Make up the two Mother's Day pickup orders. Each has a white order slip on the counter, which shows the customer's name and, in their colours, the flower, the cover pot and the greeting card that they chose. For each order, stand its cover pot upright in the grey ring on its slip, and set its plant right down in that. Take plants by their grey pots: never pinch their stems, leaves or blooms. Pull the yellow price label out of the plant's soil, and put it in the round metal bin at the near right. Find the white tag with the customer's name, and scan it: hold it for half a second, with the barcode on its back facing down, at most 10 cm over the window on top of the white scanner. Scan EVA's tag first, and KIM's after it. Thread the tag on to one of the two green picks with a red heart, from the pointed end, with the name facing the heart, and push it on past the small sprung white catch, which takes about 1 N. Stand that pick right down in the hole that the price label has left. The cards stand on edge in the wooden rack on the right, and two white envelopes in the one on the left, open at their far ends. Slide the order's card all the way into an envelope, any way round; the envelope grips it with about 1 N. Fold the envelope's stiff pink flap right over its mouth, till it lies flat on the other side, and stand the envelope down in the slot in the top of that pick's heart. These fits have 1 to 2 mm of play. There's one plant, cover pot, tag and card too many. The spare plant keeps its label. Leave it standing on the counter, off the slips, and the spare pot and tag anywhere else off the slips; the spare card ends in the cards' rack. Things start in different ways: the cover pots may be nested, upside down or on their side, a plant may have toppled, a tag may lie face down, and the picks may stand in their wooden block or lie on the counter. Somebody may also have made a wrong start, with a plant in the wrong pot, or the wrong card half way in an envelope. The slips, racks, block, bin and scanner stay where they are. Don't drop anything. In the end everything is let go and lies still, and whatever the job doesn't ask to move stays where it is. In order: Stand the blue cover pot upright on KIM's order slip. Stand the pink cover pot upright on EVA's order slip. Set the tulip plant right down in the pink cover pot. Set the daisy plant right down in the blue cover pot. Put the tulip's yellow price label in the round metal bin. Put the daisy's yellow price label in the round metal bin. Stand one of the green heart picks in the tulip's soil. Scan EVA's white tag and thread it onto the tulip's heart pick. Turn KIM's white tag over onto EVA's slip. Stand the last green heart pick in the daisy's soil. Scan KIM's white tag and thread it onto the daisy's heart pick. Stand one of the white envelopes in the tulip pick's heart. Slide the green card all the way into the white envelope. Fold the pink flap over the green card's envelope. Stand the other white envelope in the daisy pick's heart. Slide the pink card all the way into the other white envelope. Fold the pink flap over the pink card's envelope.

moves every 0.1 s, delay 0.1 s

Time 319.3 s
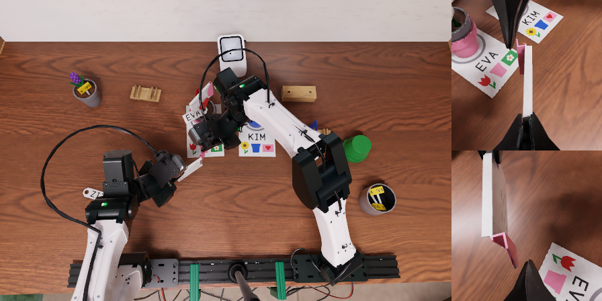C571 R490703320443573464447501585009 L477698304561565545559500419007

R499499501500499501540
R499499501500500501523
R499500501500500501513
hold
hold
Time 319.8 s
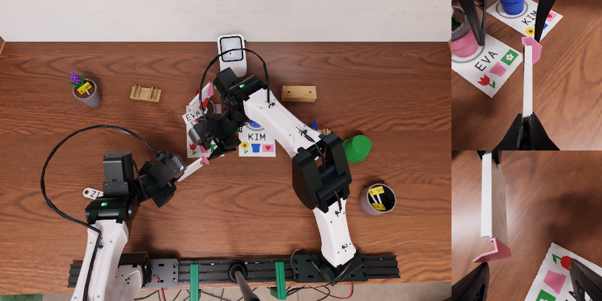C571 R490703320443573464447501585061 L477698304561565545559500419007

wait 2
R495499497
R491499495499499500500
R489499492
R490499493
R493502493
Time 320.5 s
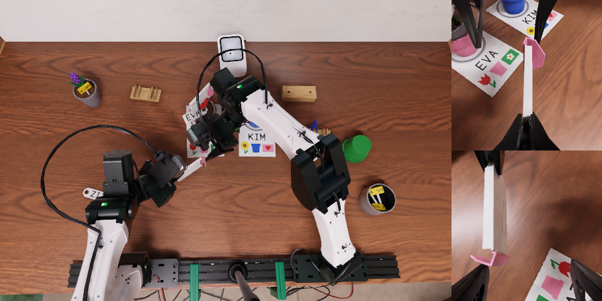C571 R488702319442573463446499584062 L477698304561565545559500419007

R493503494
R492503493
R491503493498500499500
R493503493 L502499499
R496503496498501499476 L502499499
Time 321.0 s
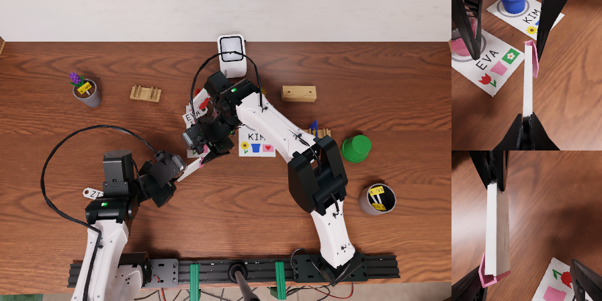C571 R485702317443573462444500583062 L477698304561565545559501419007

R498503498498502499476
R499504500498502499489
R499504500 L504499496499502498494
R499504500 L504499496499502498494
R499503500 L504499497499502498494
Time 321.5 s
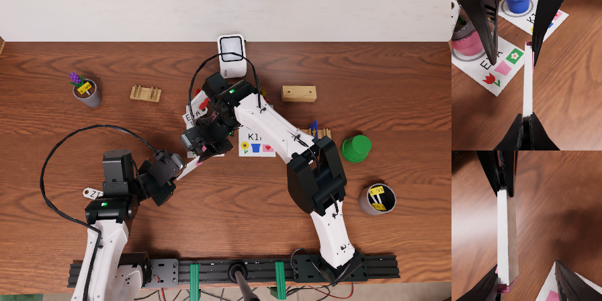C571 R484702316443573461444501583039 L476698305559566547560502420007

R500503500 L504499497499502498495
R499504500 L504499497499502498494
R499503500 L504499497499502498494
R499503500 L504499497499502498494
R499503500 L504499497499502498494
R499503500 L504499497499502498494
R499503500 L504499497499502498495
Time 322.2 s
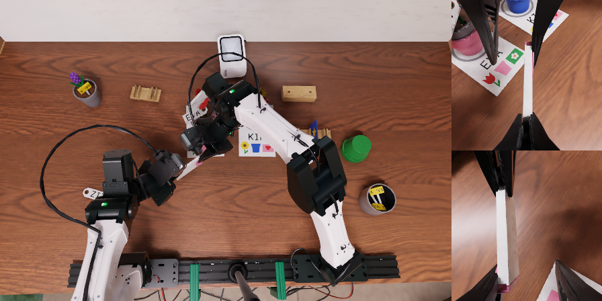C571 R485702316443573461445502584039 L476698305559566547560502420007

R499503500 L504499497499502498494
R503499501500500500540 L504499497499502498495
R506495503501500501540 L504499497499502498495
R514492510502500501528
R521490519503500501510 L497501502
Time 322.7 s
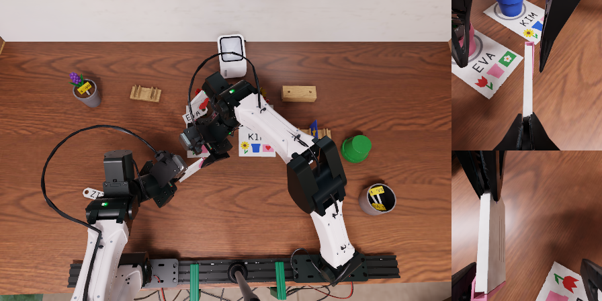C571 R484702316442572461445501584081 L478698303563564544558499419007

R530487527504500501500 L496501502
R537489532504500501500 L496502502
R529498523 L496502502
R529502514502505503500 L496501502
R533501507501512505500 L496501502
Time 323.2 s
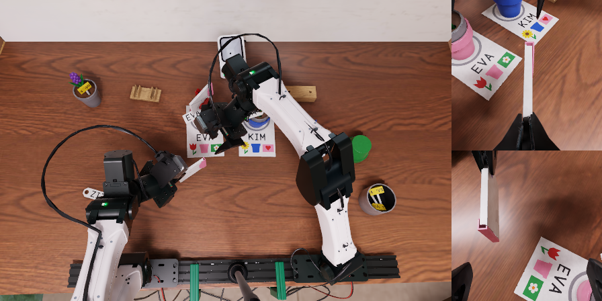C571 R493695325439572466449496586087 L478698303563564544558499418007

R542495498499518506500 L497501502
R546481497499522507500 L498501502
R546476494499522508500
R546482491497522508500
R533491491495516505500
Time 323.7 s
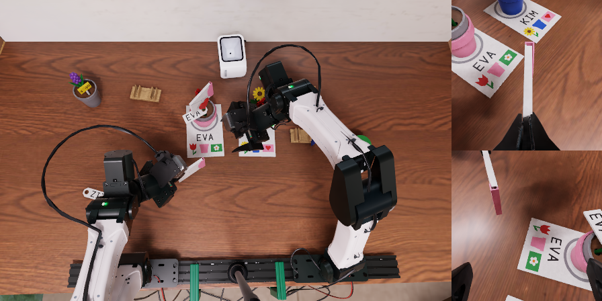C571 R508693327426565486471487595087 L478698304562565544558500419007

R527495491494512503500 L508493510501500499494
R524496492496511503500 L515487519502499499494
R528496493497511503500 L521481528503498498494
R530493493498512504500 L521476532502496498494
R532493493498513504500 L523477532501494497494
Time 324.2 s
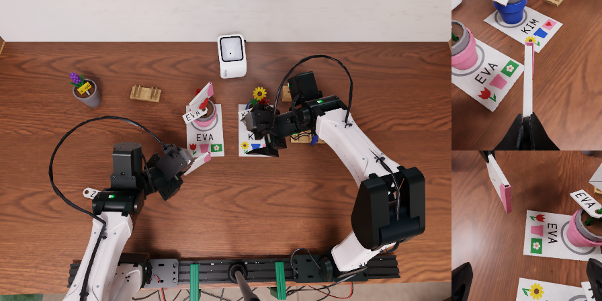C571 R519690325420560497488488599087 L482696309562564544557502418007

R535493492498514505500 L525477533501493498495
R536493492498515505500 L526477533501493497494
R526496493498511503500 L517482526501493498494
R526496492498510503500 L516481526501493498494
R529496492498511504500 L520479529502494498494
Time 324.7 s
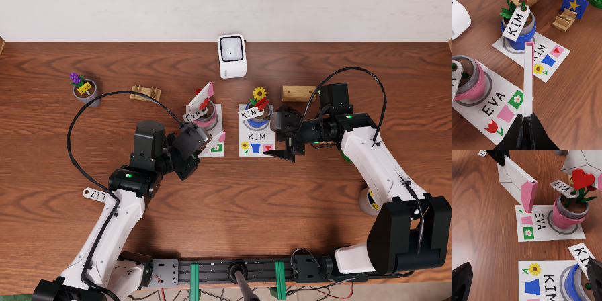C571 R530686324417555512506487599087 L492690319562563547560502420007

R536495492498514505500 L526475534503495497494
R525496494499510504500 L519480526502495498494
R524497493499510504500 L519481525502495498494
R527498492498511504500 L522478528503495498494
R534496492498514505500 L527475533503495497495
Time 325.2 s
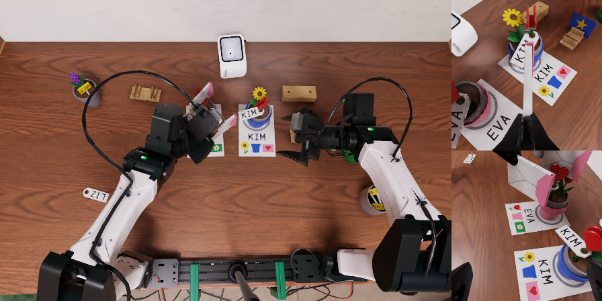C571 R541683323417549525521487597087 L501685329560562550562503422007

R525497494499510504500 L519480525503495497494
R524498493499510504500 L520480525503495497494
R526498492498512505500 L523479527502495497495
R532496492498514505500 L528476532502495497494
R531495493499514506500 L528475532503495497494
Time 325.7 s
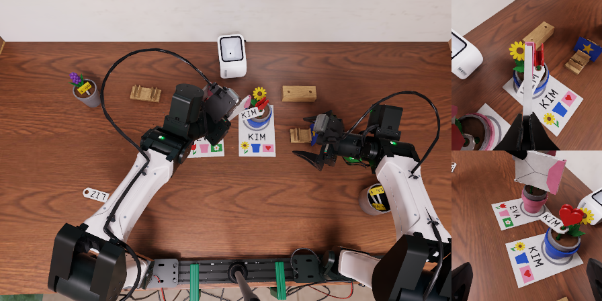C571 R552680322419544539537488592087 L510678340560559553564504423007

R529497493499514506500 L528476531503495497494
R527498492498514506500 L527477530503495497494
R520500493497511505500 L520482523502495497494
R521499493497511506500 L510499513499496499494
R523500493497513506500 L503511505496497501494
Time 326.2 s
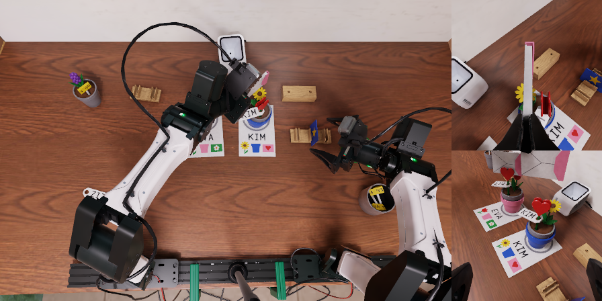C571 R563676321424538553553489584087 L520671350560556557566505425007

R524500493498513506500 L501517502495498502494
R517501494497510505500 L502513502496498501494
R514504495496508506500 L502505502
R514506496496508506500 L502502501
R514507495496508505500 L502501501
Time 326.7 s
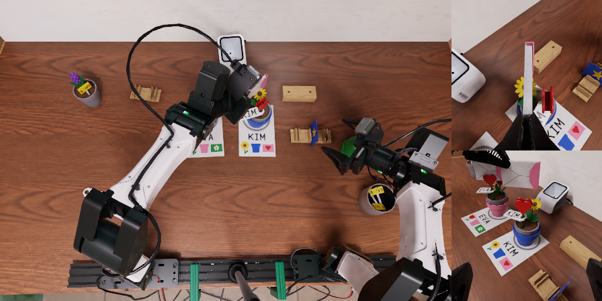C571 R570674321429533562564492577087 L520676351558559556567504426007

R512506495495507505500 L502501501
R511506495496507504500 L502501501
R511506496497507504500 L502500501
R511507496496507504500
R509507496496506504500
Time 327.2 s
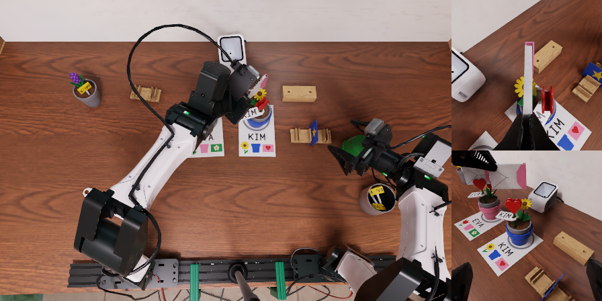C571 R574673321433531567570496572087 L520676351558559556568503426007

R506507496496504502500 L501498501
R504507495497503502500 L500497501
R504507496497502501500 L501497501
R503507495497502501500 L501498501
R503508496497502500500 L501498500
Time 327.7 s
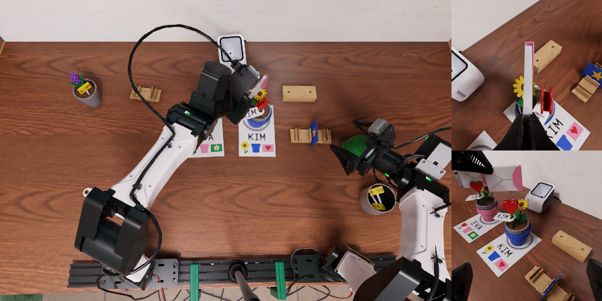C571 R576673321434530569572499569087 L521676351558560556568502427006

R502507497
R502505498
R502504499
R501503499
R501502500
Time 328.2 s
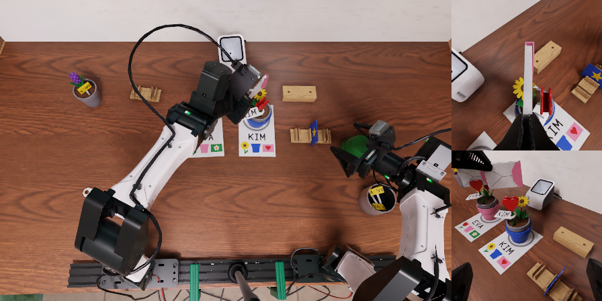C571 R576675320434530569573501569087 L521676351558559556568502427007

hold
hold
hold
hold
hold
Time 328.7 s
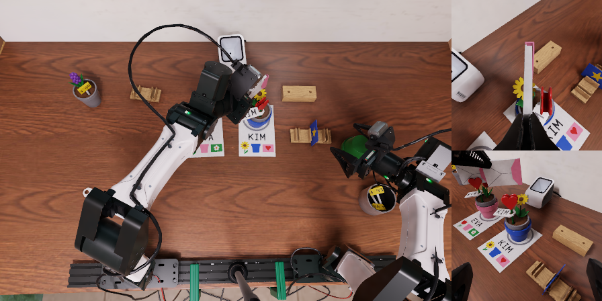C571 R576675320435531569573501568087 L521676351558559556568502427007

hold
L504500498500501499494
L508500497500503499494
L509500496500503499494
L510500496500503499494
L510500496500504498494
L510499496500504498494
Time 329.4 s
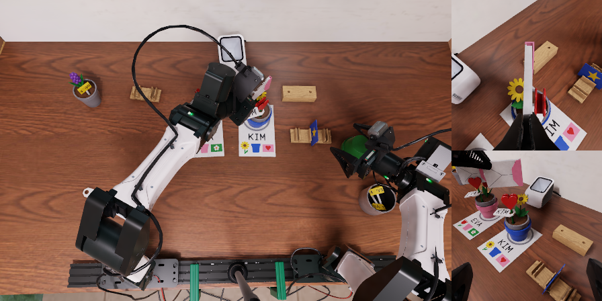C571 R576675320435532569573501568087 L523676350559560555567502426007

L511499496500504498494
L510499497500504498494
L507498498500503498494
L505498499500503498494
L504498499500503498494
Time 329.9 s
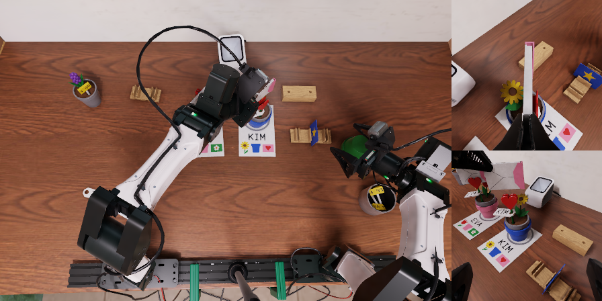C571 R576675320435532569573501568087 L525676349560560553565502424007

L504499499500503498494
L503499499
L502499500
hold
hold
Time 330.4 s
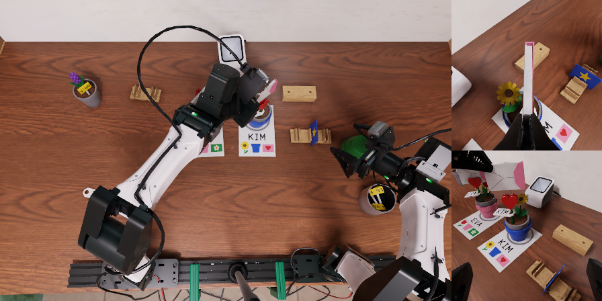C571 R576675320435532569573501568087 L526676348562559552564501423007

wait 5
L499500501
hold
hold
hold
hold
L499503501499499500494
L499506501
L500507501499499501494
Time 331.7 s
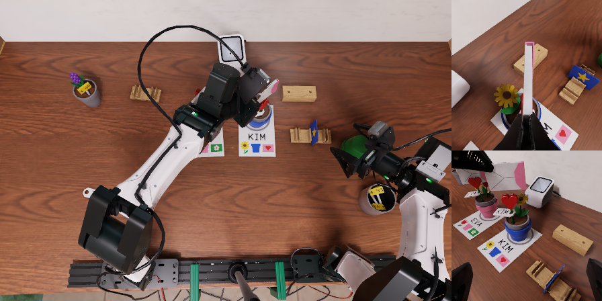C571 R576675320435532569573501568087 L527676348563559551563501422007

L499510501
L499512500497499502494
L498511500497499502494
L498511500497499502494
L499511500497499502494
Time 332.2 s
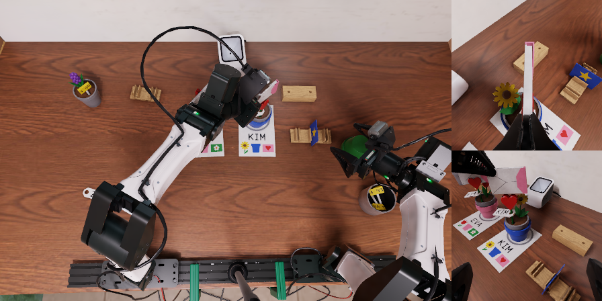C571 R576675320435531569573500568087 L527679349562560551563500422007

L499510499497499502494
L499510499497499502494
L498511500497499502494
L498510500497499502494
L498511499497499502494
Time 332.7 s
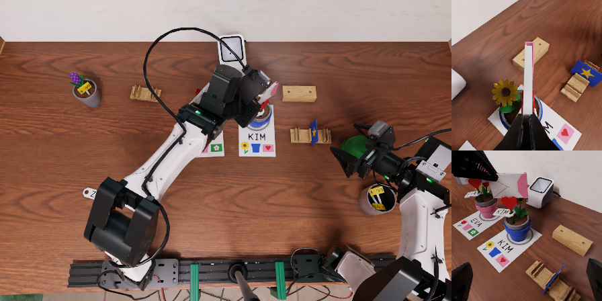C571 R576675320435531569573500568087 L528682349562561550563500422007

L498511499497499502494
L498510499497499502494
L498509499
L498506498
L498504498
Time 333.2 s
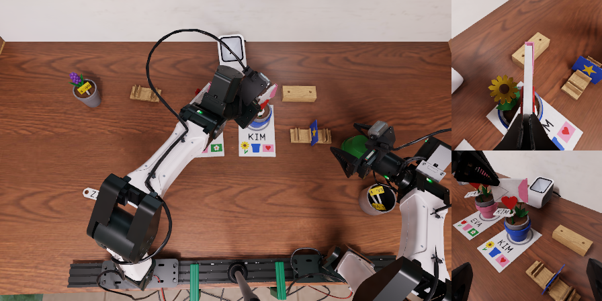C571 R576675320435531569573500568087 L528684350561563548563499422007

L498504498
L497504498
L498503499
L498503499
L498503499
L498503500
